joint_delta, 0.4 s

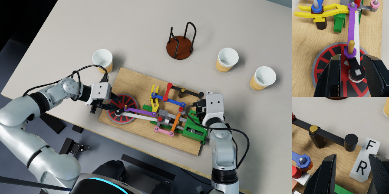R joints -43 -43 16 -5 45 61 7, 388 -105 108, 69 43 -58, 54 -84 0, 34. L joints -59 87 -80 -2 -62 -12 -44, 264 148 104, 26 -78 -57, -95 -31 0, 24. Camera 61 -52 944, 30 14 -94, 43 -90 0

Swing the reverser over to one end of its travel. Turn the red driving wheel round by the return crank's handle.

R480519527548476469512501 L496478501492506519526501
